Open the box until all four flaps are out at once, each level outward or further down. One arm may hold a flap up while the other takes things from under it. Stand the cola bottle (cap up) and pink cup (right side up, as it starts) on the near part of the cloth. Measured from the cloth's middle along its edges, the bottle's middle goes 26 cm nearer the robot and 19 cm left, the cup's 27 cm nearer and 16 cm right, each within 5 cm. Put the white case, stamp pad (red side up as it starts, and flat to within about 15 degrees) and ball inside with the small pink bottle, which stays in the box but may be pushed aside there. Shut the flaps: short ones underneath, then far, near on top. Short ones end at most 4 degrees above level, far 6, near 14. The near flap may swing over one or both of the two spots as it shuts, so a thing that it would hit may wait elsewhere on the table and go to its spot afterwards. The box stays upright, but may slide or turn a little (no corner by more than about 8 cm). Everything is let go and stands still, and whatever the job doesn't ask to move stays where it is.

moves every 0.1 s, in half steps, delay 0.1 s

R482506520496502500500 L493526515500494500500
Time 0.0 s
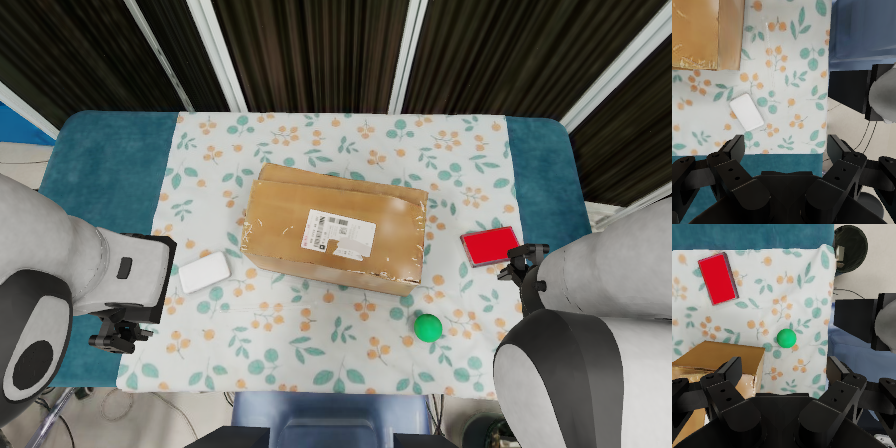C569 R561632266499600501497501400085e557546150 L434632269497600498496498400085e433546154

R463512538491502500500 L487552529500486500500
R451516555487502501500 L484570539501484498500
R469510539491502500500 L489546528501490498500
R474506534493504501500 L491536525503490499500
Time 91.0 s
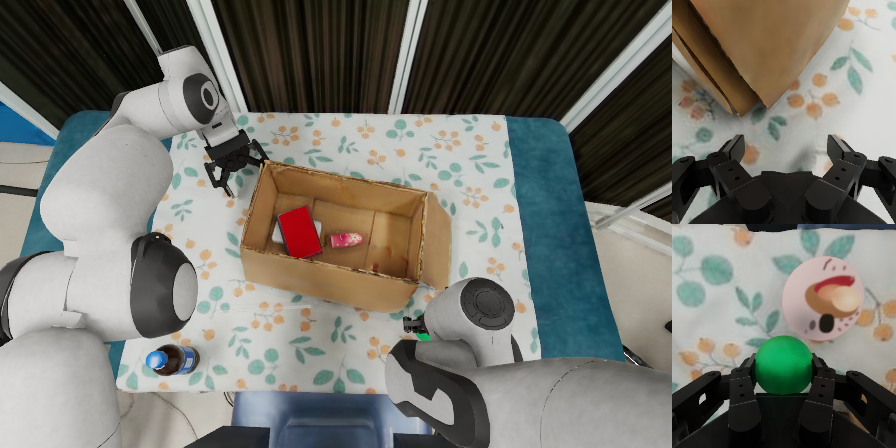C569 R549703266500600499400500500047e553544210 L446703350527585455415500448085e431606267

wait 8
R500474500
R500446500
R500420500500490500490
R499418497500480500490
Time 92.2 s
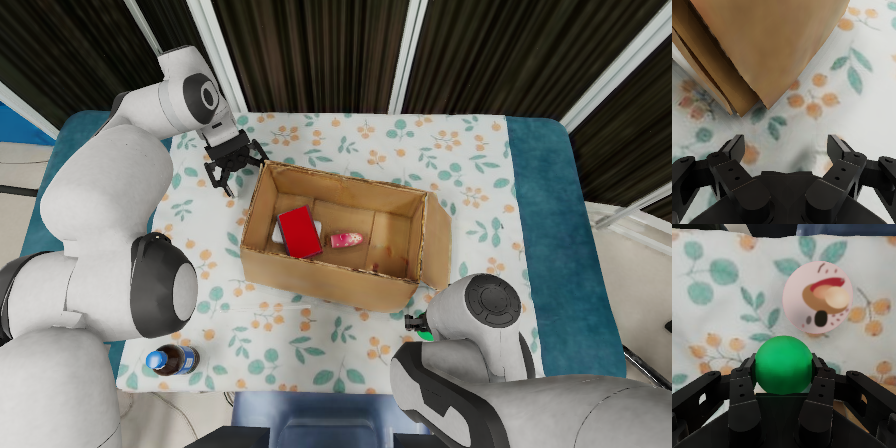C569 R549694267500600500400500497047e556541201 L446703350527585455415500448085e431606267

R500440500500470500490
R501456503500464500490
R500466504500464500490
R496462505500464500490
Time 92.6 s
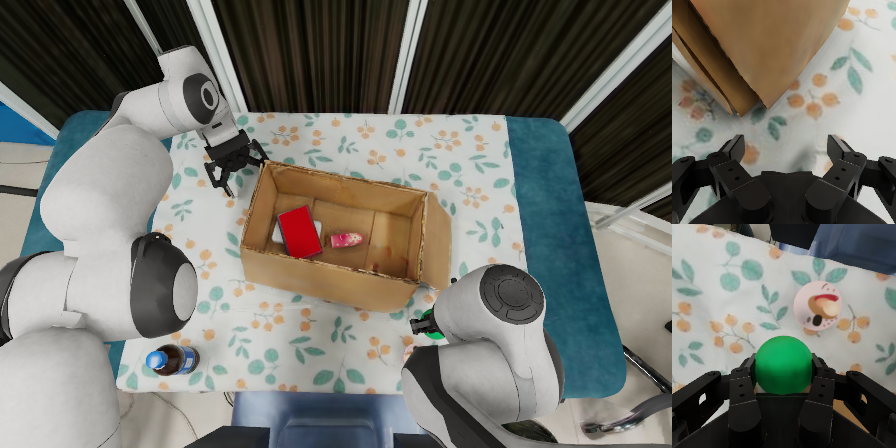C569 R549683267500600500404500472047e561539185 L446703350527585455415500448085e431606267

R496460505500462500490
R498462504500462500490
R498462504499464502490
R497462503499464502490
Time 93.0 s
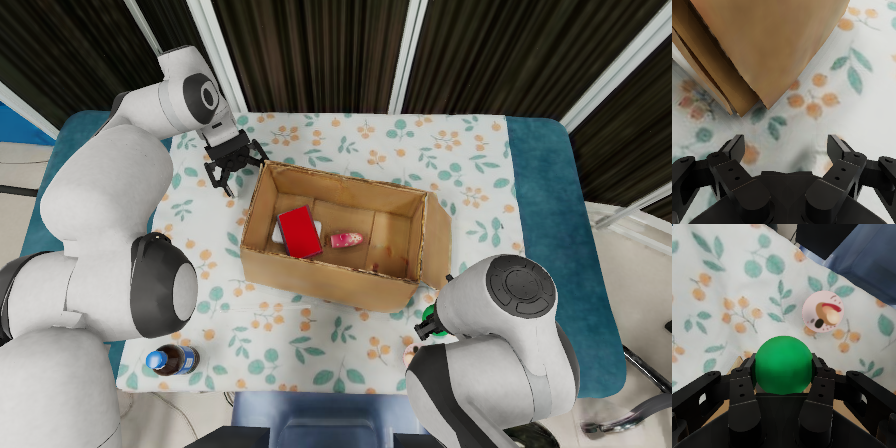C569 R548675268500600500416500446047e564539178 L446703350527585455415500448085e431606267

R496460505500462500490
R496462505500462500490
R497462503499462502490
R498462504499462502490
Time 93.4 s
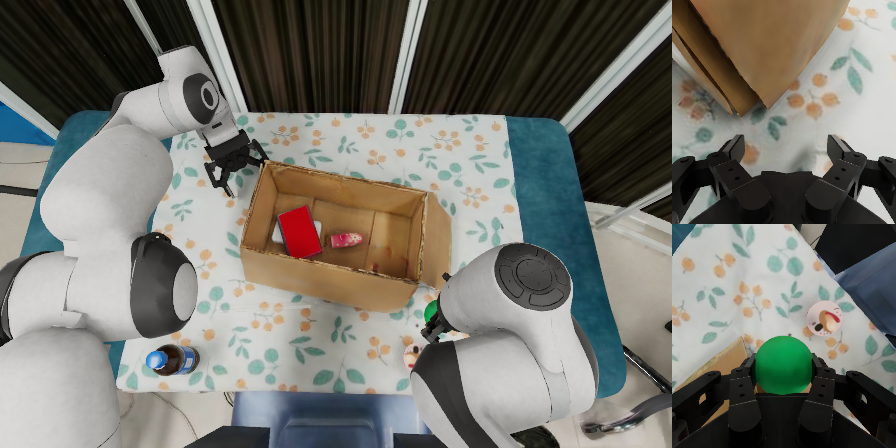C569 R547667268500600500435500424047e568540171 L446703350527585455415500448085e431606267

R498460504500464500490
R496462505500464500490
R496462505500462500490
R497462503499462502490
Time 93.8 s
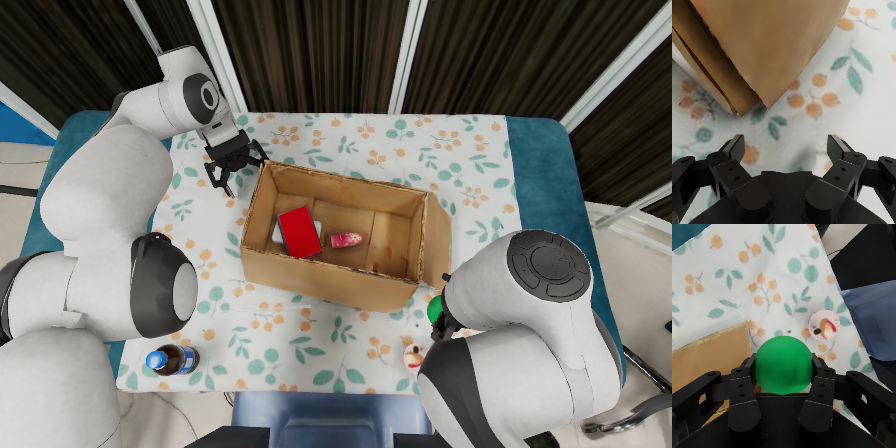C569 R547659269500600500458501409047e572542166 L446703350527585455415500448085e431606267

R496464505499462502490
R493466506499462502490
R491472511500462500490
R488476512500464500490
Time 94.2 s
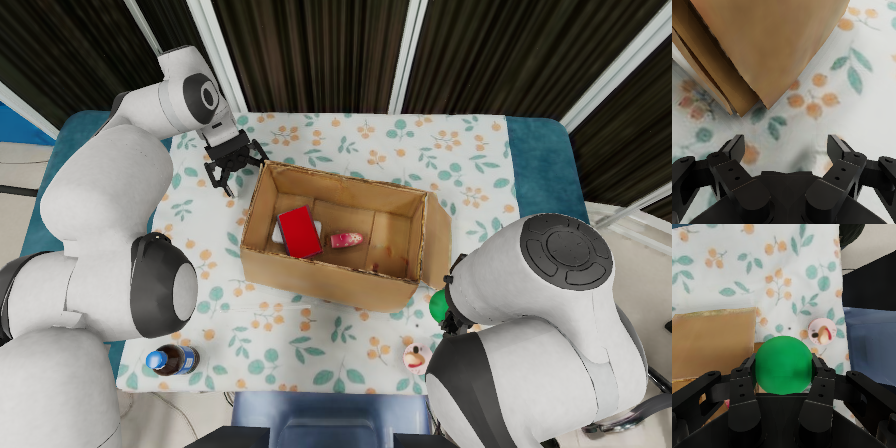C569 R546652271500600500486500401047e575543165 L446703350527585455415500448085e431606267

R485482518500464500490
R483488519497462501490
R478496525497462501490
R476500529499462502490
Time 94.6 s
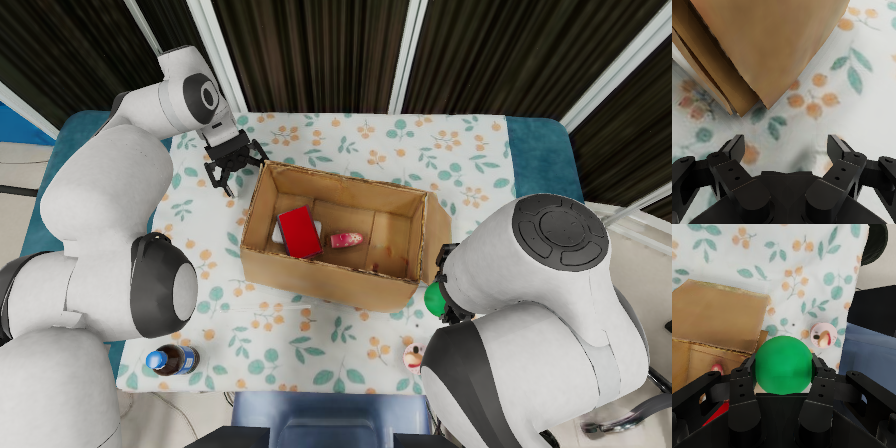C569 R543650274500600500514500401047e576542168 L446703350527585455415500448085e431606267

R473502530499462502490
R472504529499464502490
R471504531500464500490
R470506532500462500490
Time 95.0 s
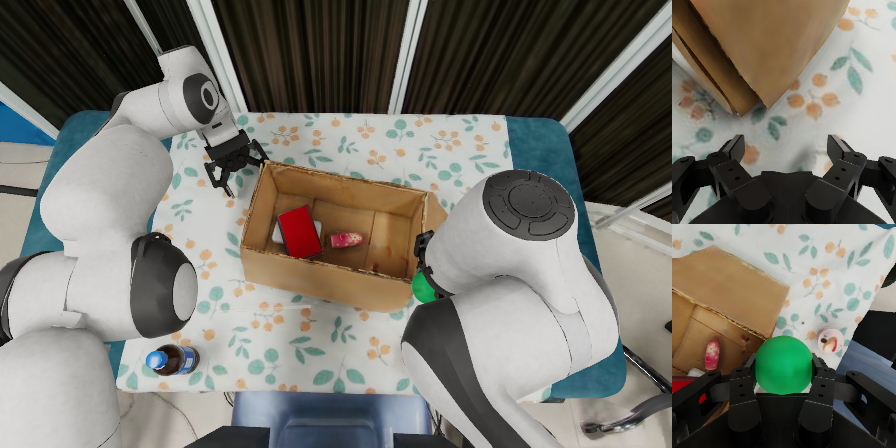C569 R537650280501600500541500409047e574541176 L446703350527585455415500448085e431606267

R473504531499462502490
R473504531499462502490
R473504531499462502490
R472506529499464502490
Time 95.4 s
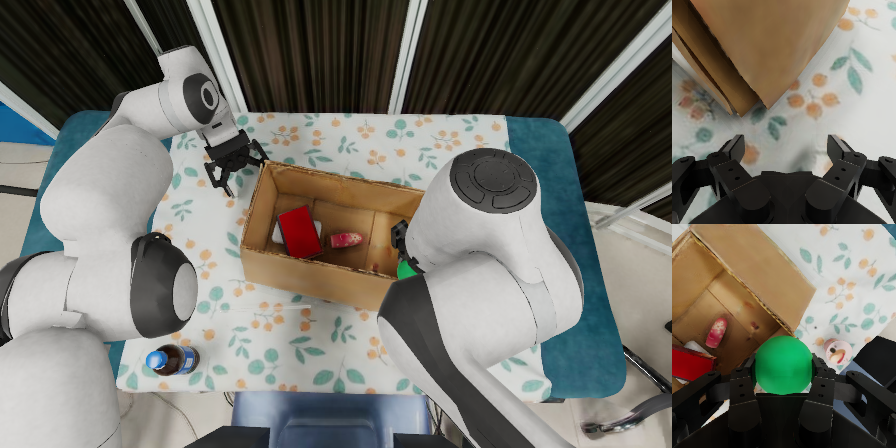C569 R532651285501600500566499425047e570540183 L446703350527585455415500448085e431606267

R473504531499464502490
R473504531499462502490
R471504531499462502490
R471506531499464502490
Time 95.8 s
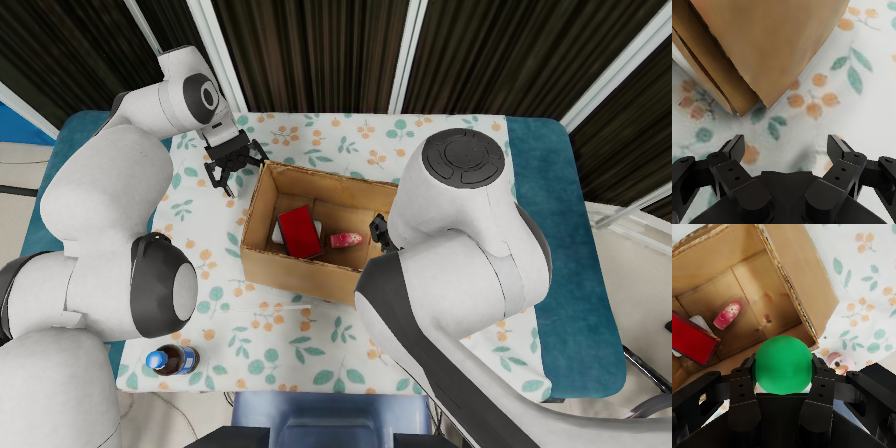C569 R527651291500600500584499446047e566540189 L446703350527585455415500448085e431606267

R482504520500480500490
R485502518500482500490
R484502517501476503490
R482502520501478503490
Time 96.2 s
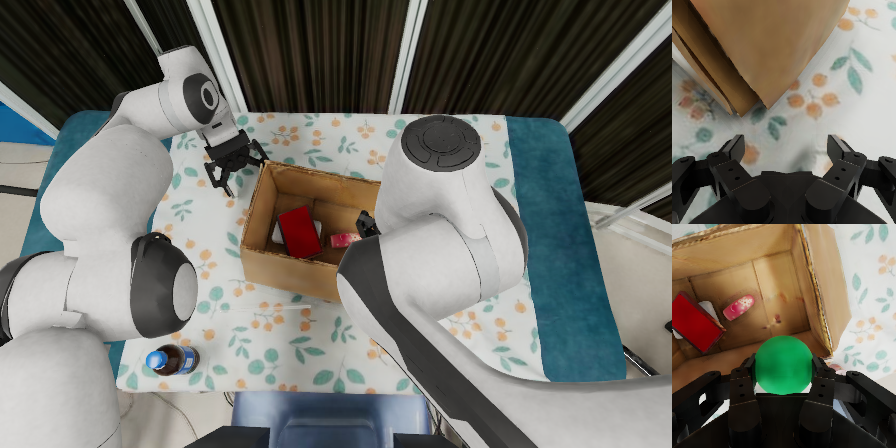C569 R523652295500600500593500462047e562540193 L446703350527585455415500448085e431606267

R487504514500488500490
R491502511500490500490
R489500510499486502490
R487502514499486502490
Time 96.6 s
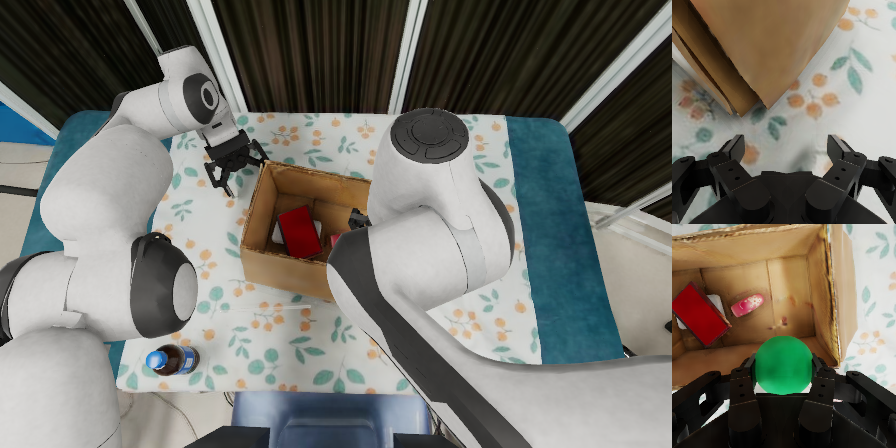C569 R521652297500600500596500472047e559540195 L446703350527585455415500448085e431606267

R487504514500486500490
R488502512500486500490
R491500509500490500490
R495500506
